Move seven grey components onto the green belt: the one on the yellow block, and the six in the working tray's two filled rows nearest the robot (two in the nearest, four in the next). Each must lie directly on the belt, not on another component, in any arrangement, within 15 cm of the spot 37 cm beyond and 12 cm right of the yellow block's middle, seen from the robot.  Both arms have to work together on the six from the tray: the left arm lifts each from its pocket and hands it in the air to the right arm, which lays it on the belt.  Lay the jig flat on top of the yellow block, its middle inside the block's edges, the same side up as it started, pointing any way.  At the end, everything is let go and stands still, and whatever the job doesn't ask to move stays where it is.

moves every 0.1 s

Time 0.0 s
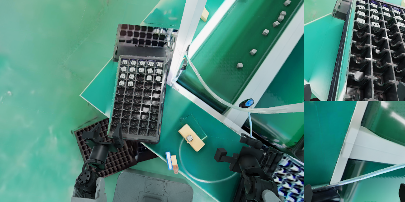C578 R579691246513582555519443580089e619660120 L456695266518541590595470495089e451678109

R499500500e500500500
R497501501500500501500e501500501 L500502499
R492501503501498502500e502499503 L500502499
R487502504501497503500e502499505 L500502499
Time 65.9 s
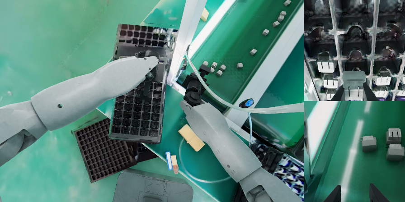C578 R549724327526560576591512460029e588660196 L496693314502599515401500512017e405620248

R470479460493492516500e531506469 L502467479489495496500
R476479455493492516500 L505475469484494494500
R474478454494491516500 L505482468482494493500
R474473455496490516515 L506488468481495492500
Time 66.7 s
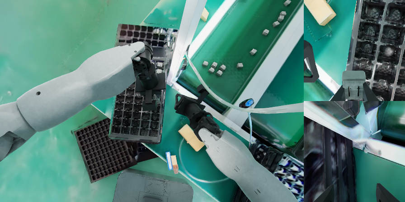C578 R526700293471568567583553483043e611659172 L502682287523591465403522494017e400619246

R487472452501489516500 L506495477482497490500
R491473452502489516500 L506495477481497490500
R493473455504489516500 L505496478481497490500
R497475456505490516500 L506496479481498489500
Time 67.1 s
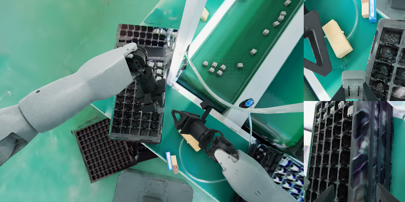C578 R520687275444553563569573500043e622654159 L505679277537573442407533483017e399623244

R499478457506490516500e528479466 L507496479481499489500
R503481460507490514500e526478468 L508496481482499489500e502509496
R506483463507491513500 L510496480482499489500e503510496
R508486470507493511500 L512495480483499488500
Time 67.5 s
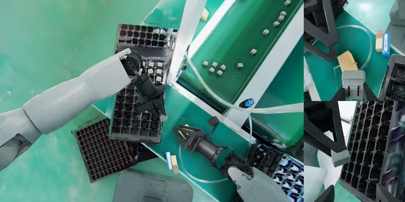C578 R519677259424531557548586517043e631647147 L508677269548548427414541470017e399627242

R507490474507494509500 L513496479483500488500
R507494482506496506500 L512498479485500489500
R506496488505497504500 L512498482488500491500
R504499494503499502500 L511497484492500493500
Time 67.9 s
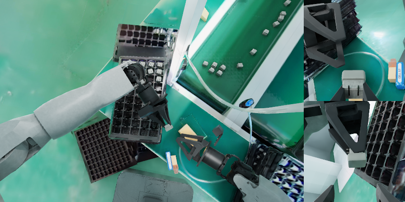C578 R520674252418519553538589527043e634644142 L512677261553526419420546461017e401633240

R503500499 L511497486495500495500
R502501501 L507497493498500497500
R502501501 L504496498
R502501501 L503495501
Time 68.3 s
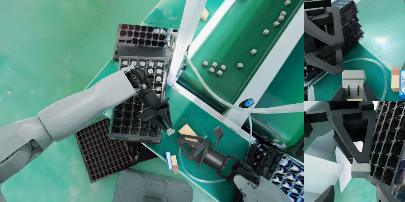C578 R520674252418518554537589527043e635644141 L514677258554522419421546460017e402635239

R502501501 L502495502
L502496502
L502496502
L502497502
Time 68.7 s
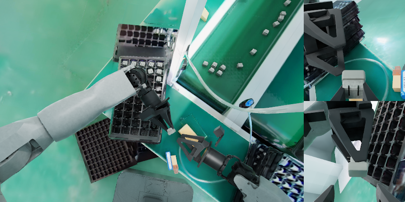C578 R521674252418518554538588527043e635644141 L514677258554522419421547460017e402635239

L501498501
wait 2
R493502505500500500494
R486504510500500500494
R481504513500500500490
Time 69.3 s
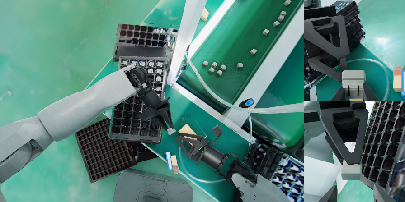C578 R519676254419520555539588526036e633646142 L514676258554522419421547460017e402635239

R479502511500499501494
R484500510
R489501508
R492501505
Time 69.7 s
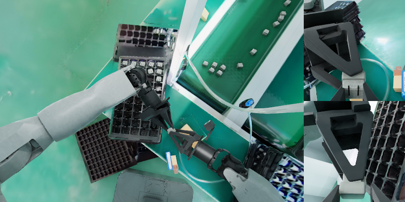C578 R514677257418519555538588527031e629650146 L514676258554522419421547460017e402635239

R494501503
R496500501500500500494
R497500501500500500494
R498499500500499500488
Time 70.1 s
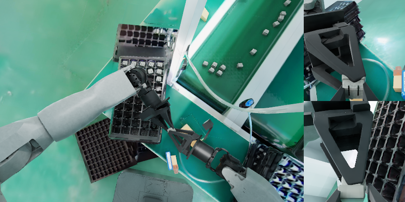C578 R513677258418519555538588527023e628651147 L514676258554522419421547460017e402635239

R498500500500499500488
R499500500500500500488
R499502501500500500490
R499502500500500500494
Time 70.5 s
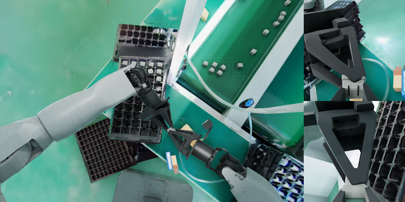C578 R513676258418518554538588527017e628651147 L514676258554522419421547460017e402635239

R499502500500500500494
R499501500500500500494
R500501500500500500504
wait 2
L501499499499500500515
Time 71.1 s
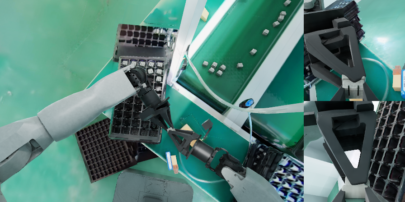C578 R513677258418518554538588527017e628651147 L514676258554522419421547460019e402635239

L501499499499500500515
L501500500500500500510
R498496499 L499503501
R499496500 L499502501
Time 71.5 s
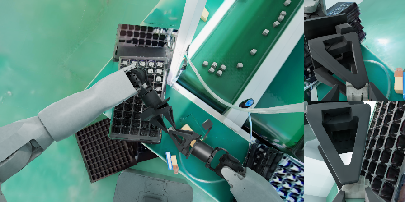C578 R513678258419519555539588527017e628651147 L514676258554521419421547460030e402635239

R499498500
hold
R504502503497502496500 L495500509
R509505507495504493500 L490499518
R511509517494507489500 L486500526505500504500
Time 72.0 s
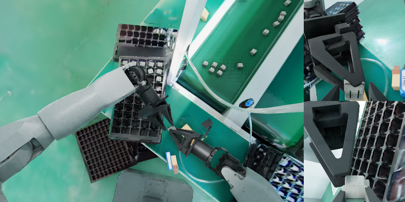C578 R515681260423528557547586520017e628651149 L512677261554522419421546460030e402634240

R511513526493509486500 L485500530511500508500
R511516533494511485500 L487500528516501510500
R508517536495511485500 L489500524517500511500
R510521539495511484500 L490500521518500512500
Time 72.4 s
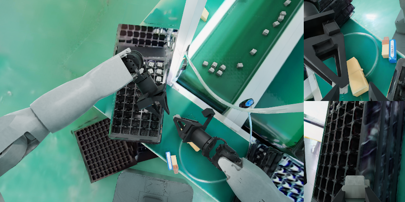C578 R520689272441551563567574503017e624654156 L509677272548546426414543471030e402628243

R512523540496511484500 L489503519518501512500
R514523543498511484500 L491503519518501511500
R515524544499511483500 L494502519518501510500
R517526545500511483500 L494502519518502510494
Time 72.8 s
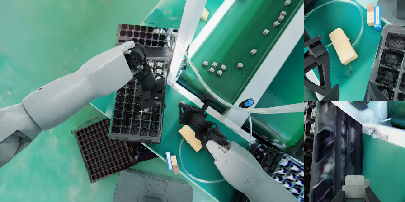C578 R528701288467565568583555488017e615658168 L506680279538571441408534482029e401622245

R517526545500511483500 L495502520518503510494
R520527546501511483500 L496502521519503509495
R522527546503510483500 L497502521519503509500
R523526546504509483500 L498502521518503509500
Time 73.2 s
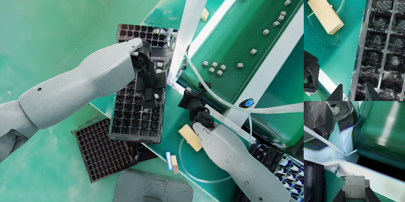C578 R537713306494568573591533476017e604660180 L503682289525589462403524494023e402619247

R525527545504509483500 L499504521518504508500
R527525545505508484500 L502504522519505507500
R528524545506507484500 L502504523519505507500
R530521543508506484500 L502506526519505507500
